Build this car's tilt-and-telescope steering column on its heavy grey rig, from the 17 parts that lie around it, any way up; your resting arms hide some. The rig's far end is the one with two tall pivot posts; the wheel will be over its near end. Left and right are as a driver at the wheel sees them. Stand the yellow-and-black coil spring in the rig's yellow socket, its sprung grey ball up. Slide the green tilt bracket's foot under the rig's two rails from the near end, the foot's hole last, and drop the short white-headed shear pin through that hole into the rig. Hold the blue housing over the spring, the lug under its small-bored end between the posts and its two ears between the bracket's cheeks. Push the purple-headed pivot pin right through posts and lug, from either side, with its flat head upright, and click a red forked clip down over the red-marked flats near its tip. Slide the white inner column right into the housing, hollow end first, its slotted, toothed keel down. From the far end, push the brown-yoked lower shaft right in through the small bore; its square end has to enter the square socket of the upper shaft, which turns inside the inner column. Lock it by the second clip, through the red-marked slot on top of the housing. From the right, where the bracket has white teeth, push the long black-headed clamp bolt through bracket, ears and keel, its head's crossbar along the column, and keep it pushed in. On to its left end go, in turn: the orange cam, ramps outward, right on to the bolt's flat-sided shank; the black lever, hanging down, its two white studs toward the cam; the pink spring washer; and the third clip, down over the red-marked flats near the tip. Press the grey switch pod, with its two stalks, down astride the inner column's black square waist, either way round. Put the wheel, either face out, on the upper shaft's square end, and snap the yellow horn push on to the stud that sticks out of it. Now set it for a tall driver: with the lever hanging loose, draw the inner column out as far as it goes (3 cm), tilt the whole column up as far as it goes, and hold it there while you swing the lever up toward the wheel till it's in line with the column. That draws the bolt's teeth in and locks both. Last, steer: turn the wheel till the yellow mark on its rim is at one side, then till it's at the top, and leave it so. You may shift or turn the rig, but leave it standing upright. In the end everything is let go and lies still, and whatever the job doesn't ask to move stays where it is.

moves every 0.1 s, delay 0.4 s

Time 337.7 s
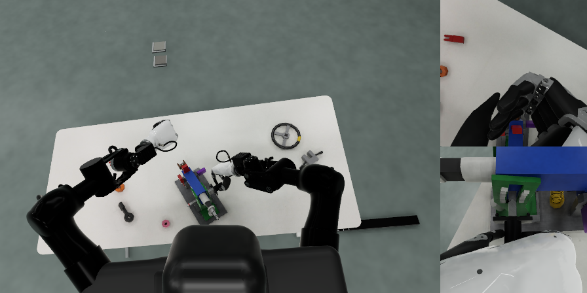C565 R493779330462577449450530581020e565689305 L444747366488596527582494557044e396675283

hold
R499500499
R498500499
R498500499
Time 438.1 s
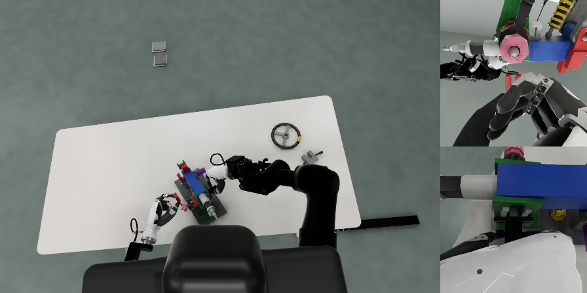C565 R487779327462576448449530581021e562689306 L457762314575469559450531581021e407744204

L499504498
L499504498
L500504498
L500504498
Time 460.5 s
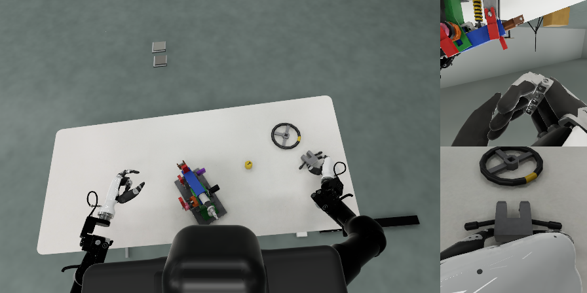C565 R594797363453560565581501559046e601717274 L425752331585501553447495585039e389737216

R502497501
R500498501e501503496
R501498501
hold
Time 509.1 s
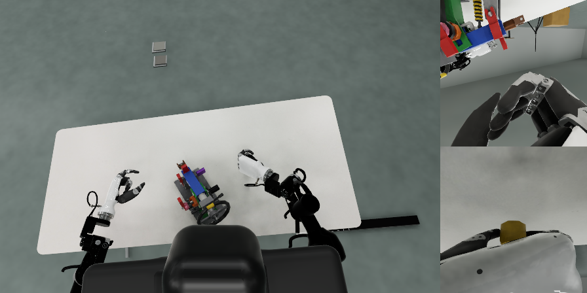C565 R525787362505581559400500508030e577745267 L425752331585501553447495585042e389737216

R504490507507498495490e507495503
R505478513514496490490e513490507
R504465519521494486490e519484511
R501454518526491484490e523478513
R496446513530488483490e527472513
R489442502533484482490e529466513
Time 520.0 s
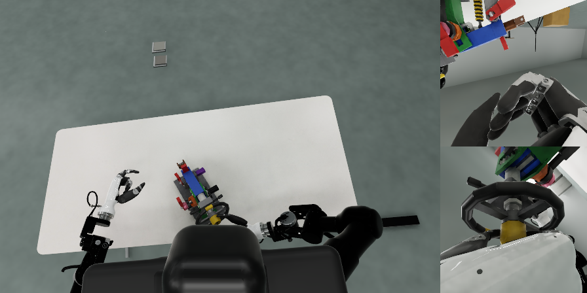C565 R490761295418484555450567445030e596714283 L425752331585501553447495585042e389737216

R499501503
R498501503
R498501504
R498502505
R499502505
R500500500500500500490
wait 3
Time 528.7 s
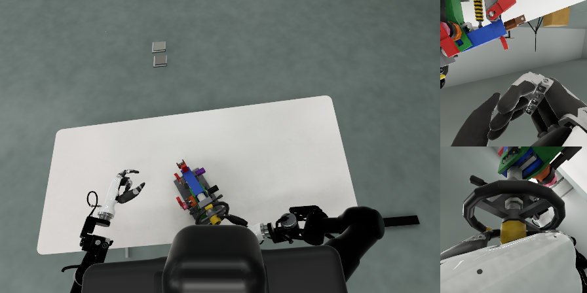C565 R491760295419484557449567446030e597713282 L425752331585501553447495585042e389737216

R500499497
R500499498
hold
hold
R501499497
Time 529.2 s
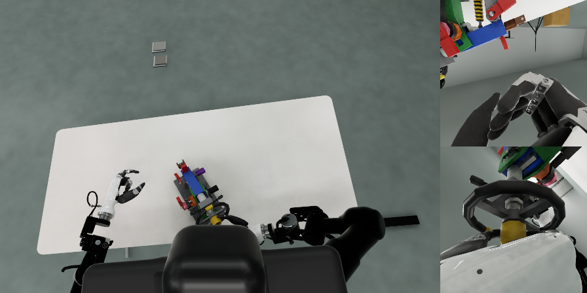C565 R491760294419484557449567446030e597713282 L425752331585501553447495585042e389737216

R502498495
R503498495
R503498495
R503498495
R503498495
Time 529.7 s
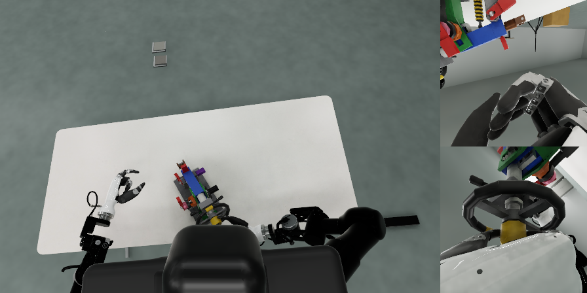C565 R491760293419484556449567446030e598713281 L425752331585501553447495585042e389737216

R503499495
R503499496
R502499497
R501499498
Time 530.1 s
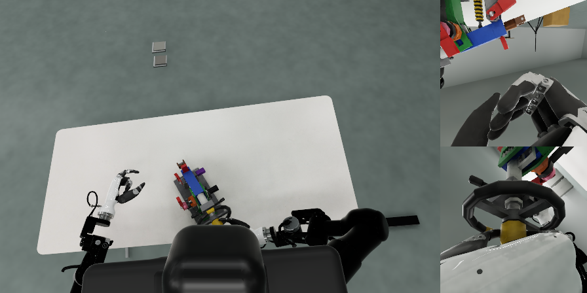C565 R492759291419484556449567446030e599712280 L425752331585501553447495585042e389737216

R501499498
R502499498
hold
hold
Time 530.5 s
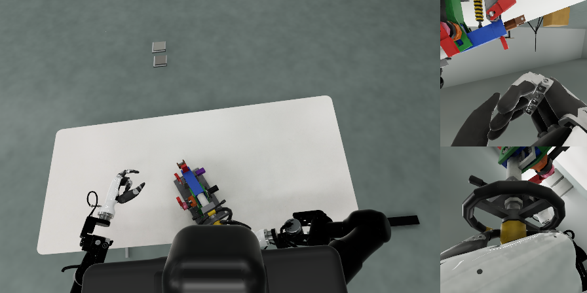C565 R493758289419484556449567446030e600711279 L425752331585501553447495585042e389737216

hold
hold
R499498501499500499490
R498496502
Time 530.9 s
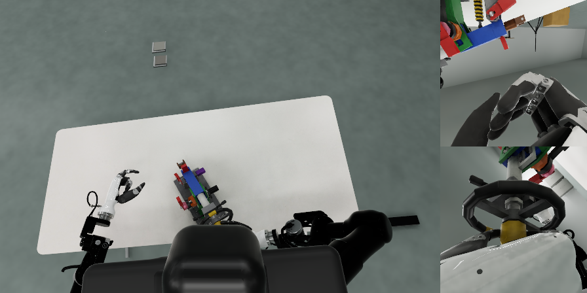C565 R494758289419484557449567446030e600711279 L425752331585501553447495585042e389737216

R498494503498500499490
R498493504
R498492505498500499490
R498493504
R498492504499500499490
R498493504498500499490
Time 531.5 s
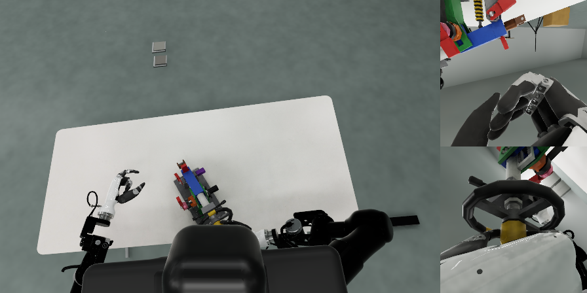C565 R493757289419487557450566444030e600709279 L425752331585501553447495585042e389737216

R498493505498500499490
R498493505
R498492505499500499490
R498493504498500498490
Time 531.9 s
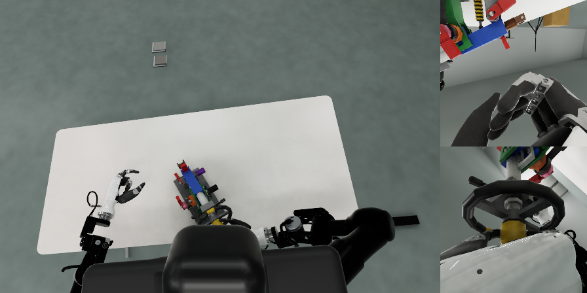C565 R493754290419491557452565442030e601707280 L425752331585501553447495585042e389737216

R498493505
R497493505498500499490
R498493505
R498493505499500499490
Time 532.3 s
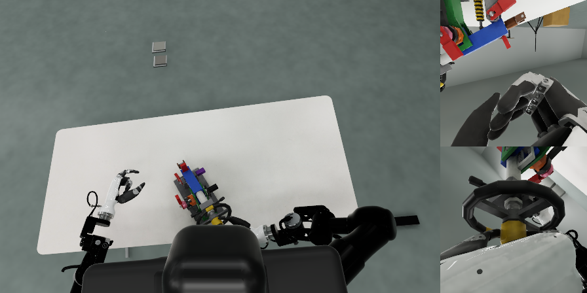C565 R492752291418495557453564439030e601705281 L425752331585501553447495585042e389737216

R498493505498500499490
R498493505498500499490
R498493505
R497493505499500499490
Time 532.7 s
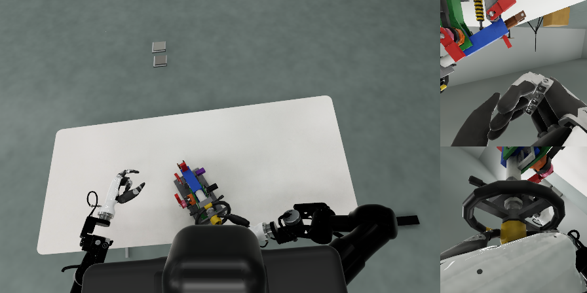C565 R491750293418498557454563437030e601703281 L425752331585501553447495585042e389737216

R497494504498500498490
R498493505
R498493506499501499490
R498494505498501499490
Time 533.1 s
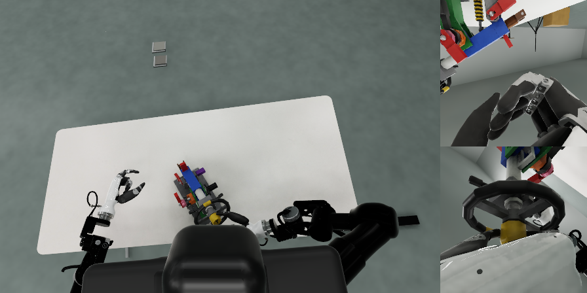C565 R490748294418501557455562435030e601701282 L425752331585501553447495585042e389737216

R498495504
R498495504499500499490
R498496504
R499496504
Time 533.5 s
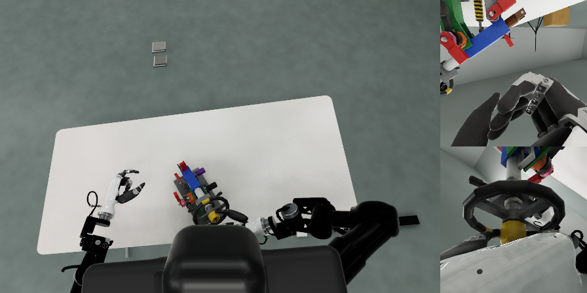C565 R490746295418505558456561434030e600699283 L425752331585501553447495585042e389737216

R499496504499500499490
R499496504
R498495504
R498496503499500500490
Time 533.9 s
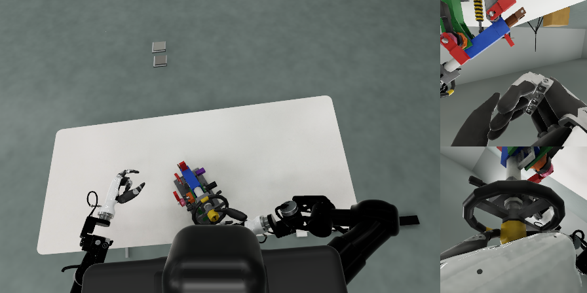C565 R489745296418506557457560433030e600698283 L425752331585501553447495585042e389737216

R498496503
R498496504499500499490
R499497503
R499497503
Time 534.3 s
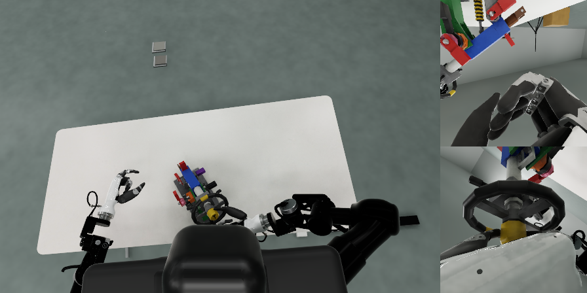C565 R489744297418508557458559431030e600697283 L425752331585501553447495585042e389737216

R499498502
R499498502
R499498502
R499498502
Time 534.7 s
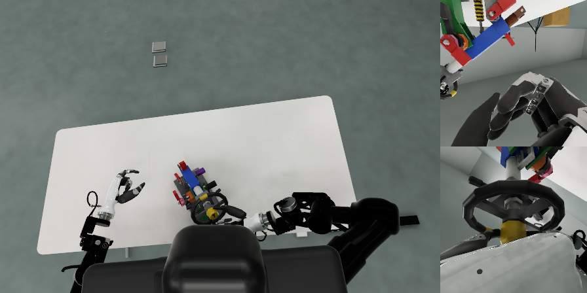C565 R488743297418510557459559431030e600697284 L425752331585501553447495585042e389737216

R500500500
hold
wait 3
L504503499499501499500e499500501
L514513497496502497500e498499503
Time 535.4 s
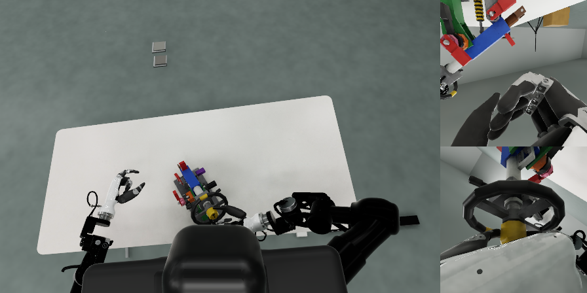C565 R488743297418509557458559431030e600697284 L425752331585501553447495585042e389737216

L526524493493503494500e497499505
L534533487490503493500e495498506
L538539481487503493500e494497507
L538541475485503494500e494497508
L534540471485503495500e494497508
L528536470487502496500e495497508
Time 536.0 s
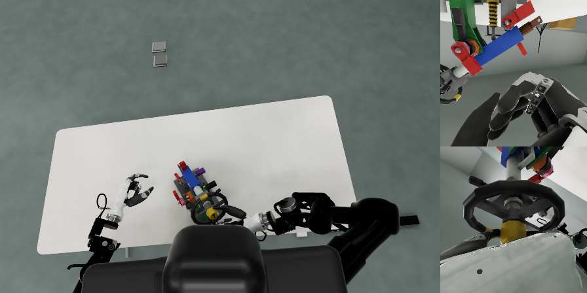C565 R488743297419509557458559431030e600697284 L435762327587499549451509587042e388736217

L519529475490501498500e496497506
L510517485494501500500e497498504
L502505496e498499502
hold
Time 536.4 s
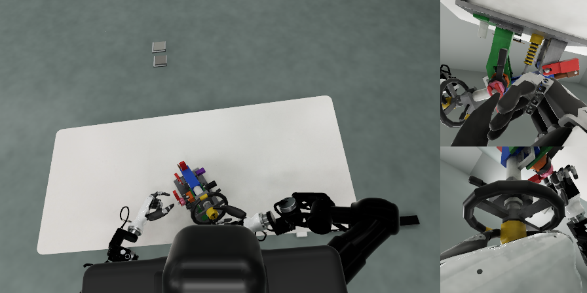C565 R488743297419509557458559431030e600697284 L451780313589502545457533584042e386735220

hold
hold
hold
L505500503
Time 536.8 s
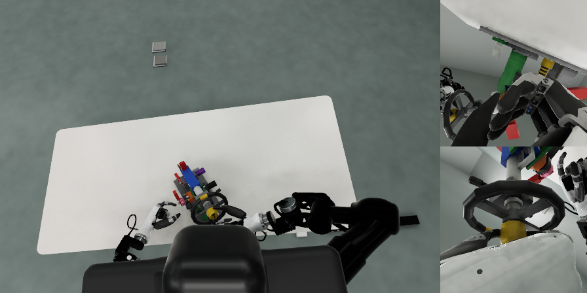C565 R488743297419509557458559431030e600697284 L453785310590505544458537583042e385735221

L510500506
L513498508
L513498508
L513498508
L513499508
L513499508
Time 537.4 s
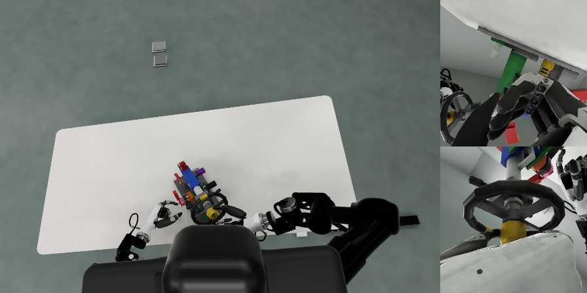C565 R488743297419509557458559431030e600697284 L456785311590505544457537582043e386737223

L513499508
L511498501495500496500
L509498494489500493500
L507497490488500493500
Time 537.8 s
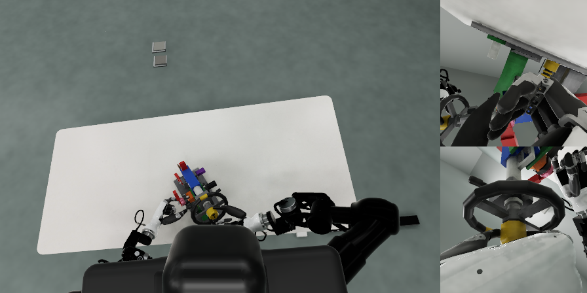C565 R488743297419509557458559431030e600697284 L461785314590505544457537582043e389740225

L505497490488500493500
L506497490488501493500
L506496490488501493500
L505494491488500493500
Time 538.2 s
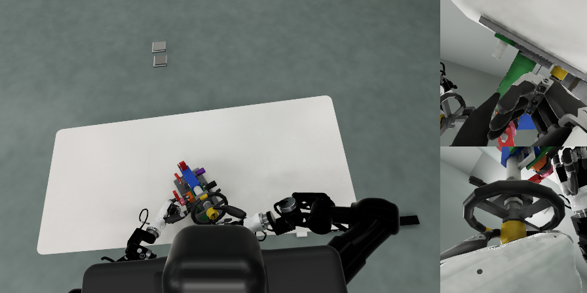C565 R488743297419509557458559431030e600697284 L465784313590504544460551576043e389741227

L505493491489501493500
L505492492489501493500
L504492493488500494500
L504490493488501493500
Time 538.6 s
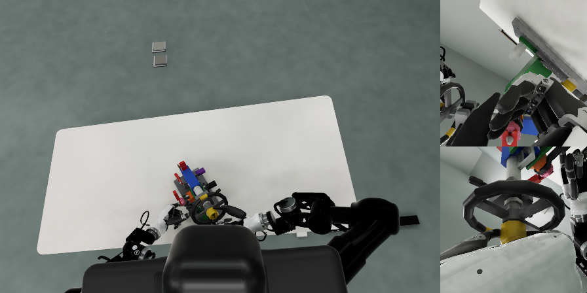C565 R488743297419509557458559431030e600697284 L467783308590503543467569565043e388740227

L503489494488501493500e487487514
L503489494489501493500e485485517
L499487498490500494500
L500487498489500494500
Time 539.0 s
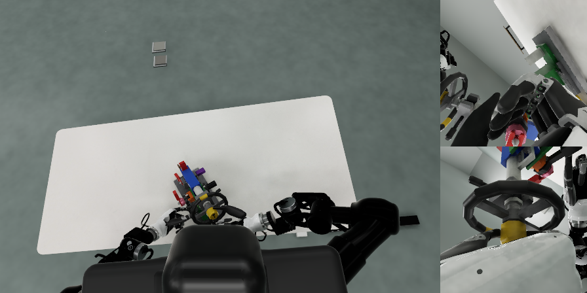C565 R488743297419509557458559431030e600697284 L469780305591501542475583551043e386738229

L501487498489501494500e490487514
L500486499489501493500e489484517
L497485503490500494500
L497492503495500498500
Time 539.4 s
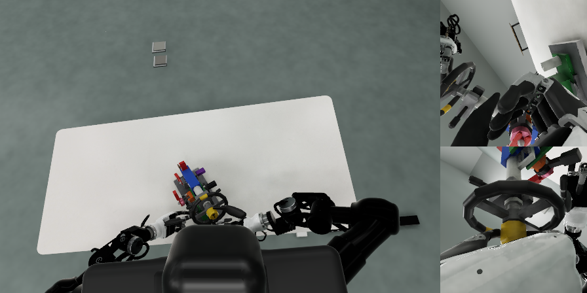C565 R488743297419509557458559431030e600697284 L470775303591499542485593534043e382733234

L499498502e497496504
hold
hold
hold
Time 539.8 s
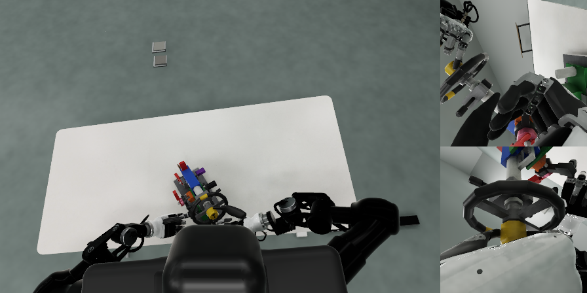C565 R488743297419509557458559431030e600697284 L470770302591498542493598520043e379730238

L499498501499500499500
L499496501497500498500
L499495501496500498500
L500496501497500498500e493486511
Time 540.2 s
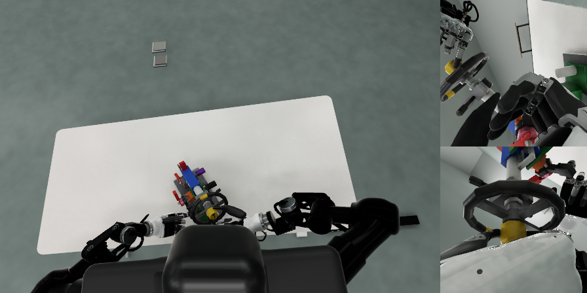C565 R488743297419509557458559431030e600697284 L470770302591498542493598520043e379729239

L500496501497500498500e492483513
L495494506499500499500
L497495504498500498500
L498497502497500498500
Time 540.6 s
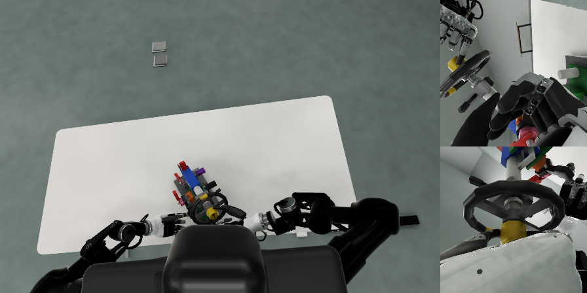C565 R488743297419509557458559431030e600697284 L471769301591497542497599514043e378728240

L499497501496500499500e495486511
L499496501496500499500e494483513
L496493507499500499500
L497496504498500498500
